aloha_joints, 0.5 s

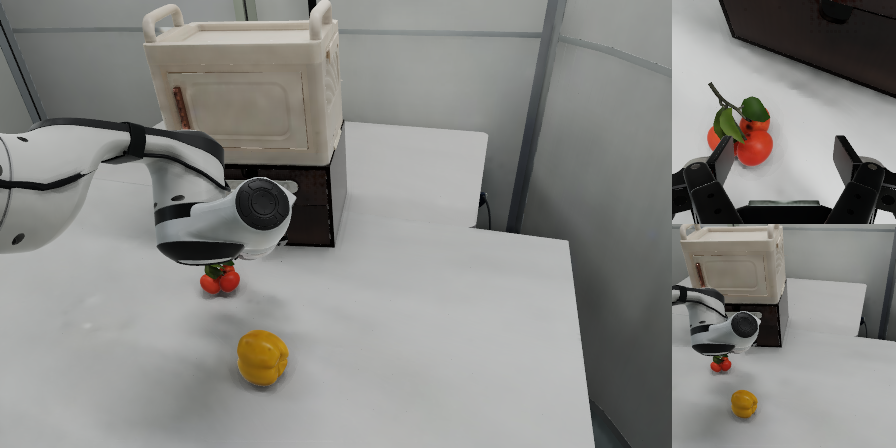R joints -29 23 17 -103 53 137 -97, 724 -65 108, 47 53 -71, 72 -70 -5, 79. Camera 144 -566 662, 74 38 -56, 43 -90 -5
[-0.512, 0.409, 0.297, -1.803, 0.918, 2.389, -1.687, 0.88]

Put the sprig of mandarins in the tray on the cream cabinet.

[-0.654, 0.370, 0.327, -1.900, 1.012, 2.166, -2.046, 1.00]
